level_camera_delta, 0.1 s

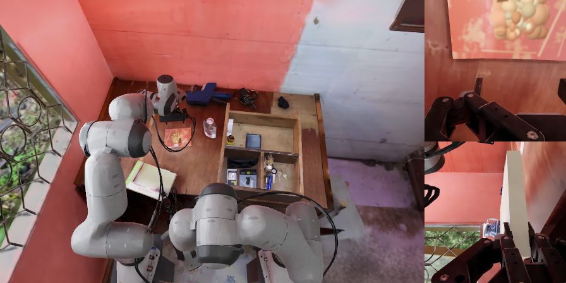R -228 1175 378, -46 0 89, 1 100 0, 20. L -206 1192 796, 0 100 -1, -100 0 -7, 88. Camera 1224, 0 87 49, 100 0 0

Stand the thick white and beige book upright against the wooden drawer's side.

R500498502500500500480 L500500500500500500500
